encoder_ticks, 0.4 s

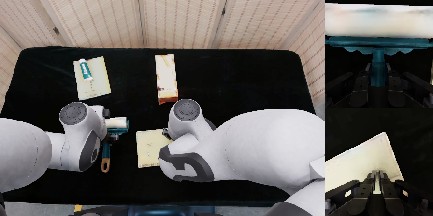R joints 4 11 22 -154 -10 164 5, 354 -51 33, -2 2 -100, -25 -97 -1, 7. L joints -5 0 1 -168 -1 169 -54, 328 234 39, 0 0 -100, 12 -99 0, 24. Camera 152 -9 867, 38 3 -92, 7 -100 -1
2096,2176,2296,295,1931,3911,2108,7,1996,2052,2062,133,2039,3968,1432,24

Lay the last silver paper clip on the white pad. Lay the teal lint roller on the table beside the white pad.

2119,2178,2270,295,1891,3917,2141,0,1993,2076,2064,122,2051,3999,1417,0
